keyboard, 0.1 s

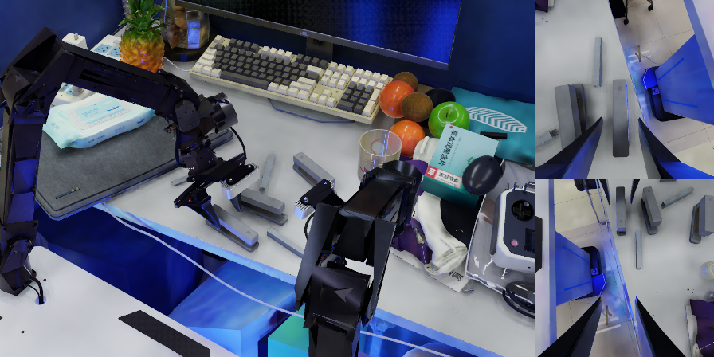R 89 924 802, -44 82 37, 66 1 75, 39. L -75 978 942, 39 85 -36, -67 0 -74, 48. Camera 1024, 0 69 73, 100 0 0

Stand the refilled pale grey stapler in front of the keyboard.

L> d1 f5 s1 x1
